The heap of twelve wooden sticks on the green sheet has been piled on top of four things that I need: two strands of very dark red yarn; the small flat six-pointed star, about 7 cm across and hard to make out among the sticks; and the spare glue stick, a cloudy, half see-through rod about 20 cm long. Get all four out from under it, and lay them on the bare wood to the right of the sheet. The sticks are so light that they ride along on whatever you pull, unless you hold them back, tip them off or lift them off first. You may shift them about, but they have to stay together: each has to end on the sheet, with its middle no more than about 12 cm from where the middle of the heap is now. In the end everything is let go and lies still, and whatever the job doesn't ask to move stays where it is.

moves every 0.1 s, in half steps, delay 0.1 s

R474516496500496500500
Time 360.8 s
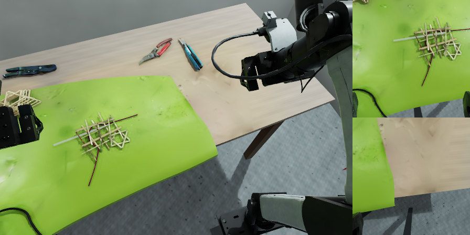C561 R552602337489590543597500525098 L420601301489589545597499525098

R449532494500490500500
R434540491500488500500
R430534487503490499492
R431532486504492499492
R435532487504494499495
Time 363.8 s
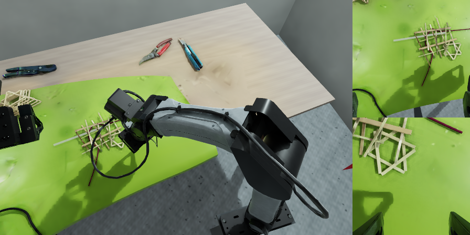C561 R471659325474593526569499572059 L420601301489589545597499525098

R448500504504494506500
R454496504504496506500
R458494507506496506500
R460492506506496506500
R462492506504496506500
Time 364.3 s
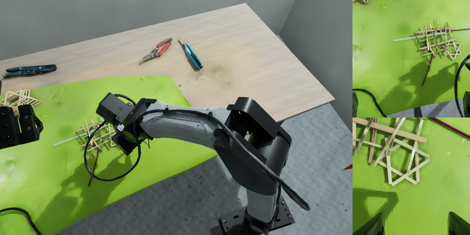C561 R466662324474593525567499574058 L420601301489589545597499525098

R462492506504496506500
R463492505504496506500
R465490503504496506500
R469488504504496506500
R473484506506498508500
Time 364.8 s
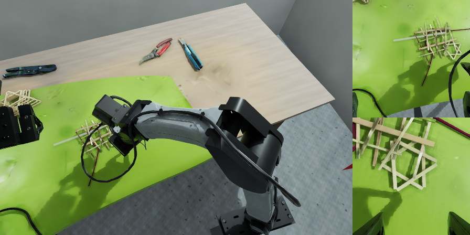C561 R463664324474593525566499575058 L420601301489589545597499525098

R475484506506498508500
R477486505504498506500
R480486504503498505500
R482488504
R489492503
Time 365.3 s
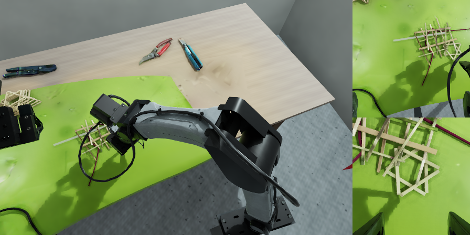C561 R461662325471592526566499575058 L420601301489589545597499525098

R494498500
R496500501
hold
hold
hold
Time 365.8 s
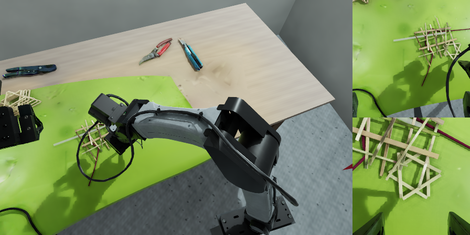C561 R460662325471592526566499575058 L420601301489589545597499525098

hold
R494522506502498501500
R489540509
R494550506499496496500
R504554501496496492500
R504546501497496495500
R504538501
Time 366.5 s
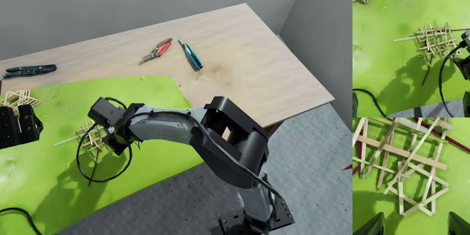C561 R456668327469591527564499577058 L420601301489589545597499525098

R509536499
R514532496496500494500
R518532496496500494500
R519532494496500494500
R519536494496500494500
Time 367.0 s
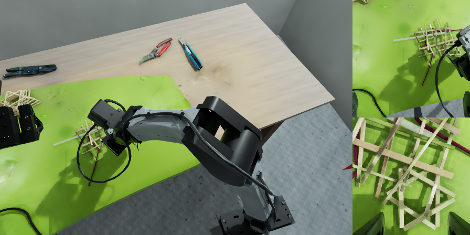C561 R454671328467590528563499577058 L420601301489589545597499525098

R522542490494500494500
R525542489494502494500
R527536490494502492500
R524528491494502492500
R524526491494502494500
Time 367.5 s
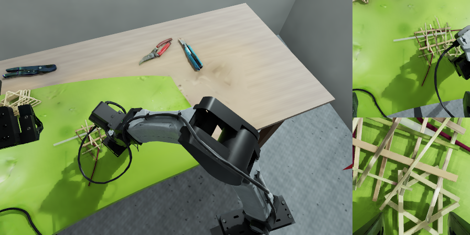C561 R454673328467590528563499578058 L420601301489589545597499525098

R524524491494502494500
R524524491494502494500
R519518494496502494500
R512510496
R507506498
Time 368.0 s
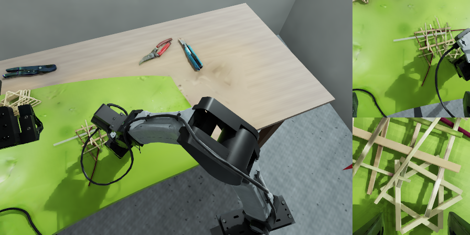C561 R456675327469591527563498578058 L420601301489589545597499525098

R507504498
R504504499
R503502499
hold
hold
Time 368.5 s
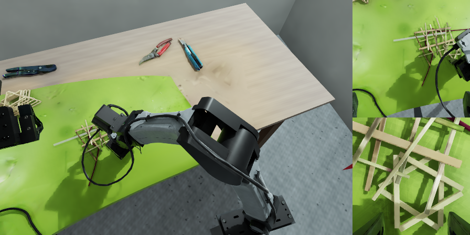C561 R457676327470592527563498578058 L420601301489589545597499525098

hold
R499504502
R499506502
R500506500
hold
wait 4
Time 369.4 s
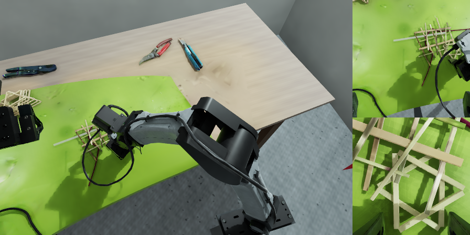C561 R457677327470592526563498577058 L420601301489589545597499525098

hold
hold
R500502500500500500495
R501502498500500500495
R503502499500500500493
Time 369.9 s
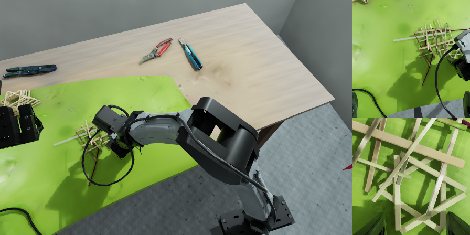C561 R456677327469592526563499577055 L420601301489589545597499525098

R502502501500500500493
R504502501501500498493
R504502499501500498493
R504502499501500498493
R504502501501500498493
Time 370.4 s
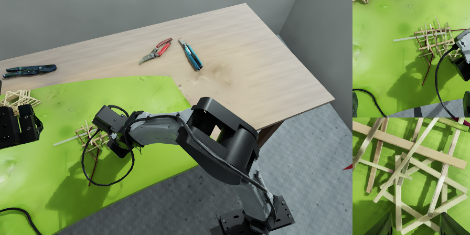C561 R456677327469591526563500578042 L420601301489589545597499525098

R504502501501500498493
R504502501501500498493
R504502501501500498493
R504502501501500498493
R504502501501500498495
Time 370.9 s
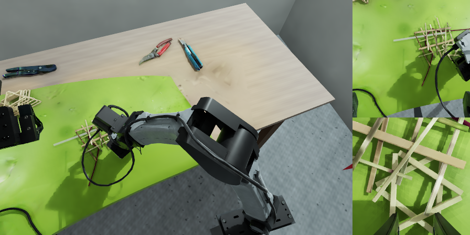C561 R456677326469591526563500578032 L420601301489589545597499525098

R504502501501500498495
R504502501501500498495
R504490499496500494506
R504478499493500489500
R500470500485500480500
R485460506480500479500
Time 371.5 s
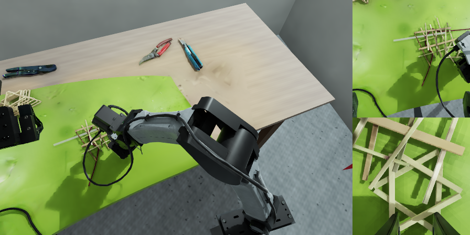C561 R460677325477595522563498578031 L420601301489589545597499525098

R475456513477500480500
R473456512475500481500
R472456508477500486500
R473458504478500489500
R483456494484500497500
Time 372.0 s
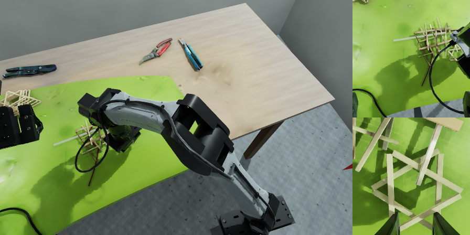C561 R464672323506600503563494578031 L420601301489589545597499525098

R487454489490500505500
R497450484492500506500
R499444483491500508500
R499440483494500511500
R497438482497500514500
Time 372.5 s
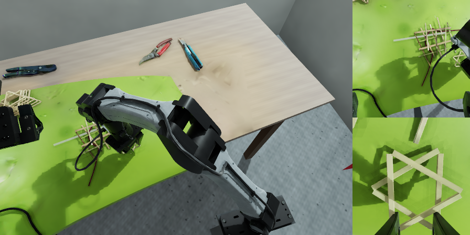C561 R469670319518598493562494578031 L420601301489589545597499525098

R499436485501500517500
R501436485503500518500
R498442487504500520500
R493448489504500520500
R490450491504500520500
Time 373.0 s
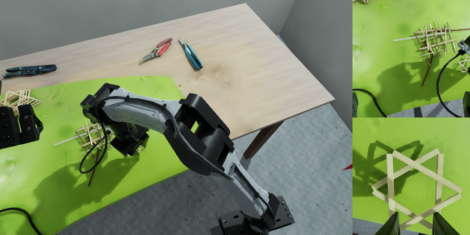C561 R474667316520598492562494578031 L420601301489589545597499525098

R488452492506500521500
R488452492505500523500
R489450494505502523500
R484452497504502520500
R480454498504500520500
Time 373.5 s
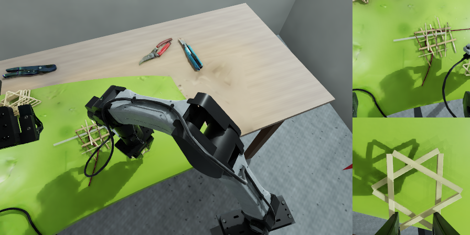C561 R477666314518598492562495578031 L420601301489589545597499525098

R475458500504500520500
R475458500504500520500
R474456502504502520500
R475456500504502518500
R478460501503500516500
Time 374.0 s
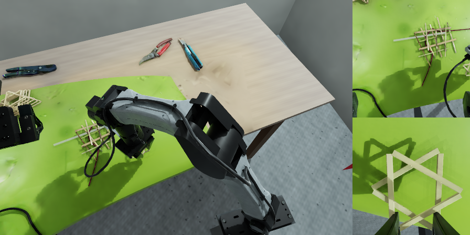C561 R477665314516599493563496578031 L420601301489589545597499525098

R482474503503500511500
R487488502500500506500
R491494503
R492496504
R495498503
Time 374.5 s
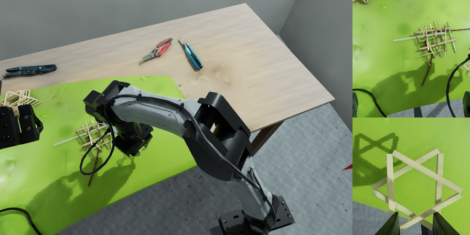C561 R475661314510599493563499578031 L420601301489589545597499525098

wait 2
R502504501
R502504501
R503504499
R502504501
R502506501
R502506501
R503506499
R530504512506512502500
R556504527513524504500
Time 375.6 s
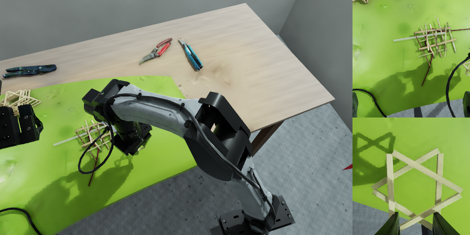C561 R474660314508600494563499578031 L420601301489589545597499525098

R564498523512524502500
R574488531514526503500
R577490536515522505500
R593498537514522503500
R573498528511516499500
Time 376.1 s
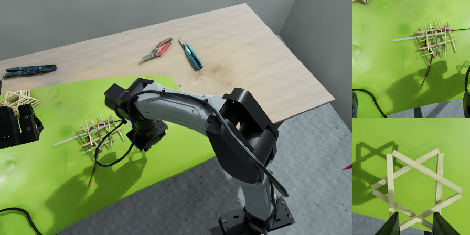C561 R485661320503600499574499568031 L420601301489589545597499525098

R573500528511514497500
R576502531513514500500
R592504533513516500500
R573500526511512497500
R572500524511510497500
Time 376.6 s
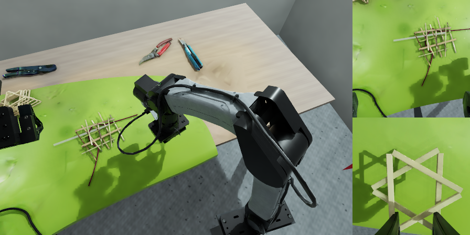C561 R498662327500600505582497557031 L420601301489589545597499525098

R577504528513512500500
R593504531513514500500
R574502525511510497500
R571504521509510497500
R577506523511510499500
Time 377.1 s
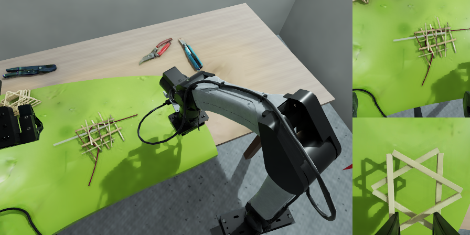C561 R511662333498599512587496548031 L420601301489589545597499525098

R590508528511514499500
R570504519509510499500
R566506516507508498500
R574508518509510499500
R589508525511514499500
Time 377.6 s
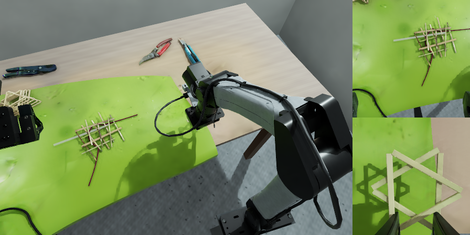C561 R524663340497598518592495539031 L420601301489589545597499525098

R567506514507508498500
R563506513506508500500
R568508516508510503500
R584510521508514503500
R560508509504508501500
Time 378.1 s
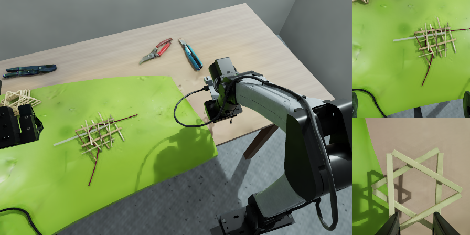C561 R539664347499597525596494527031 L420601301489589545597499525098

R556510508506506502500
R561510514507508504500
R576512519507512504500
R556512508503506503500
R553516507501506504500
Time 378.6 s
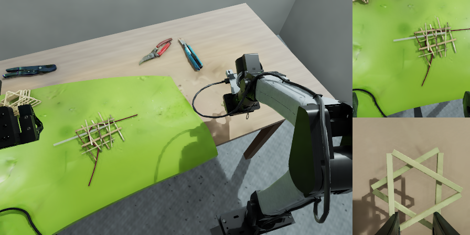C561 R554663353500595532598494517031 L420601301489589545597499525098

R557520513503508505500
R573524522504512506500
R551524513501508504500
R548522514503508505500
R555518525506510506500
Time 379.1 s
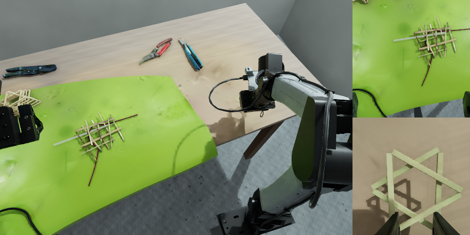C561 R566665357501593536600496507031 L420601301489589545597499525098

R570520531508514507500
R547516522504508506500
R535522520
R527528520
R532534519
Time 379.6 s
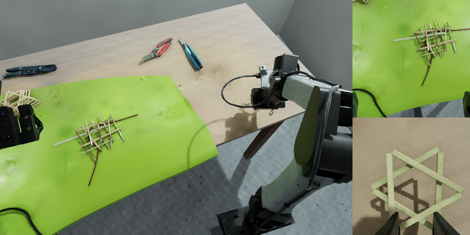C561 R577668362501592540600499500031 L420601301489589545597499525098

R527534513
R521524513
R513522511
R508520509
R504524506
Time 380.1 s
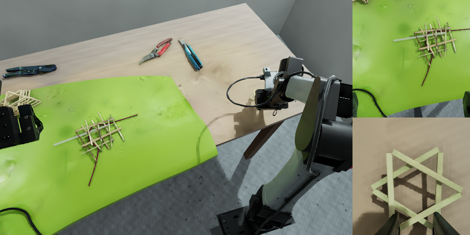C561 R582673364501592540600499500031 L420601301489589545597499525098

R505524504
R506526502
R505528497
R503524497
R500520494
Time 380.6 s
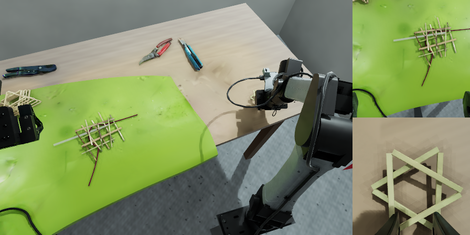C561 R583675366501591541600499500031 L420601301489589545597499525098

R501518492
R500516494
R501516492
R500516494
R498514493
R498512493
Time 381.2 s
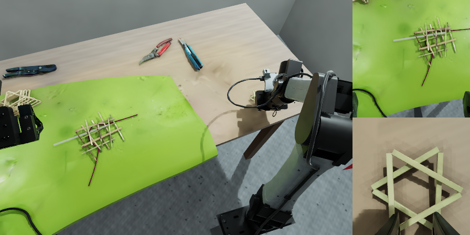C561 R583676366500591541600499501031 L420601301489589545597499525098

R498508493
R498506493
R498506493
R498506493
R497504495
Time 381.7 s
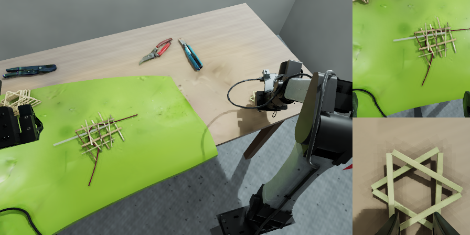C561 R583677366500591541600500501031 L420601301489589545597499525098

R497504495
R497504495
R499504496
R499504496
R499504496
R499504496
R499504496
R499504496
R499504496
R499504496497502501526
R499504496497502501526
R501502498498502499514
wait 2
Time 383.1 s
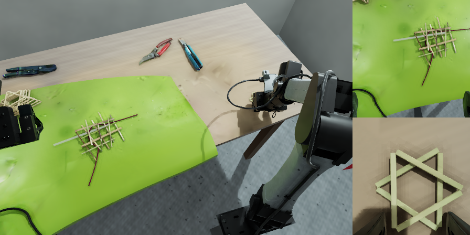C561 R582677366499591541600500501055 L420601301489589545597499525098

hold
R497470501498498499500
R491440503498494499500
R472422508503480497500
R459408522513466494500
R444400536519454494500
R433394543525446496500
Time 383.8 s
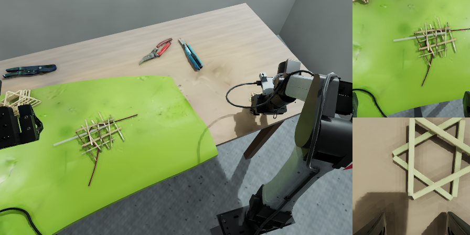C561 R578675359495596529600503508055 L420601301489589545597499525098

R421408541527446496500
R410420536524448497500
R419430534522456499500
R418438530521458501495
R416438531523460501495
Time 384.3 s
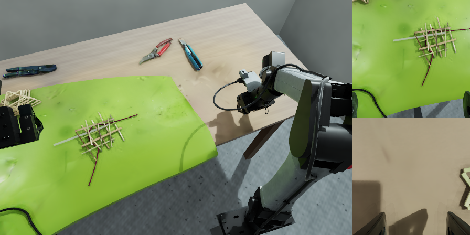C561 R564670359487596527593502537055 L420601301489589545597499525098

R417438529523462501500
R411440527520460502500
R408442524520460504500
R415442527520464504500
R411444527520462504495
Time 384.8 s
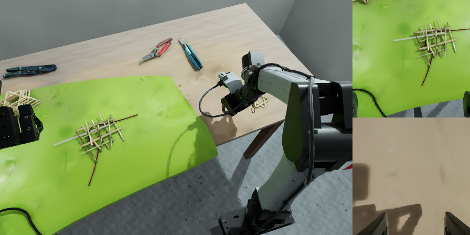C561 R549669357482595523582502557052 L420601301489589545597499525098

R407448526520460504495
R410450525517462506500
R406456522515462507495
R403462520513460506495
R410468519513464506500
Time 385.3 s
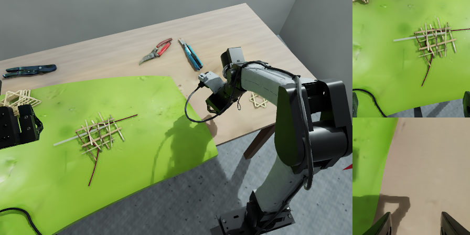C561 R534666357477595521568500574044 L420601301489589545597499525098

R406468515511462506500
R402466516510460508500
R405466519510462508500
R402468516510462508495
R399468513510460508495
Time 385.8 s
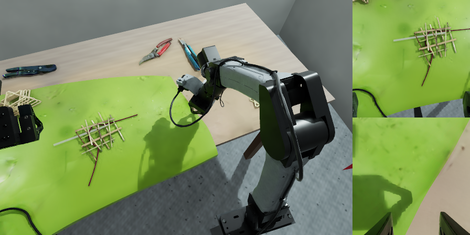C561 R518667356474595514550501587042 L420601301489589545597499525098

R403468512511464510500
R399468511510462509495
R398468510508460509495
R401468512510462509500
R398468508509460511500
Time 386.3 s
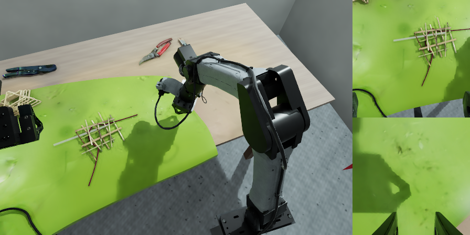C561 R503667355472596507529501596034 L420601301489589545597499525098

R397468506509460511500
R401468507509462511500
R398468504507462511495
R394468503507460511495
R399470507508462513500
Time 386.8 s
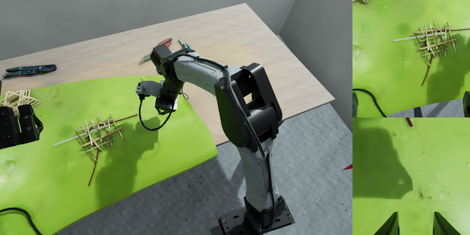C561 R488667354472596500508503600031 L420601301489589545597499525098

R396470501506460513495
R399470500506462513495
R400470503508462513500
R424470500506472513500
R432470501506476513500
